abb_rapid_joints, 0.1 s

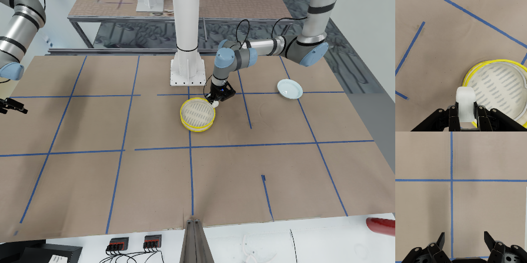R joints 90 -96 95 -90 132 0, 436 -849 185, -4 -4 -100, -1 -100 4, 87. L joints -27 -121 -110 -83 -108 -100, 352 150 113, 0 0 -100, 48 -88 0, 30. Camera 856 -10 810, -41 6 -91, 6 100 4
T_ROB_R: MoveAbsJ [89.5,-96.4,94.8,-90.1,131.6,0.4], vmax, fine, tool0;
T_ROB_R: g_MoveTo 87.4;
T_ROB_L: MoveAbsJ [-26.8,-120.8,-109.9,-82.9,-108.0,-100.1], vmax, fine, tool0;
T_ROB_L: g_MoveTo 30.5;

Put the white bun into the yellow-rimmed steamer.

T_ROB_L: MoveAbsJ [-26.0,-130.8,-101.2,-81.8,-107.4,-100.7], vmax, fine, tool0;
T_ROB_L: g_MoveTo 0.0;
